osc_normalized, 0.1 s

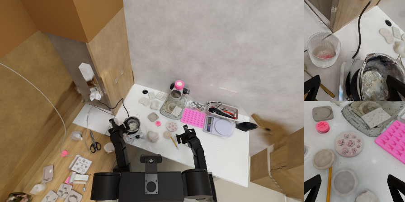R 399 -245 113, 71 26 -66, 37 -93 4, 99. L 451 221 148, 79 0 -61, 28 -88 37, 99. Camera -99 7 1268, 57 -2 -82, -2 -100 1

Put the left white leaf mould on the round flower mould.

[-0.039, -0.046, -0.016, -0.048, 0.093, 0.123, -0.98, 0.000, 0.000, 0.000, 0.000, 0.000, 0.000, -0.98]
